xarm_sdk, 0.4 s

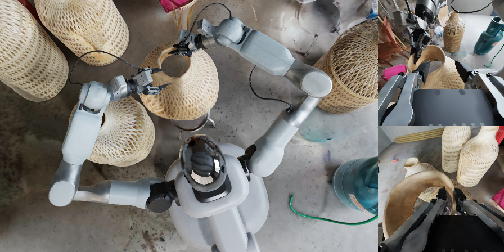R 549 -20 771, 28 77 -57, 89 -43 -14, 14. L 424 28 836, 13 -83 -54, -99 -7 -13, 58. Camera 6 -6 1963, 18 1 -98, -32 -94 -7
right.set_servo_cartesian([548.9, -19.8, 770.6, -166.7, -54.0, 53.6])
right.set_gripper_position(132)
left.set_servo_cartesian([423.8, 28.3, 836.4, -166.2, -56.0, -97.7])
left.set_gripper_position(537)

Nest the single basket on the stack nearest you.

right.set_servo_cartesian([543.4, -16.9, 775.2, -166.6, -54.2, 54.0])
right.set_gripper_position(0)
left.set_servo_cartesian([424.7, 20.7, 840.3, -166.7, -54.6, -98.2])
left.set_gripper_position(527)
